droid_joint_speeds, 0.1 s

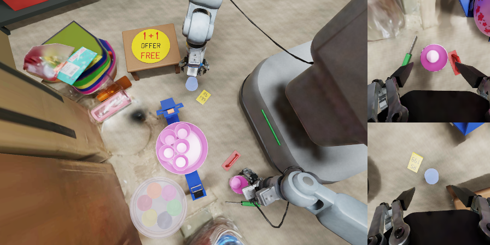R joints 9 10 -98 110 41 -38 -11, 211 -385 143, 0 0 -100, 86 -50 0, 93. L joints 72 -40 22 -117 -84 23 -60, 216 184 112, 26 -1 -97, -1 -100 1, 99. Camera 418 -16 937, -8 -19 -98, -92 39 0

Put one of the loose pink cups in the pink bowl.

[0.00, 0.00, 0.00, 0.00, 0.00, 0.00, 0.00, 0.07, 0.00, 0.00, 0.00, 0.00, 0.00, 0.00, 0.00, 0.02]
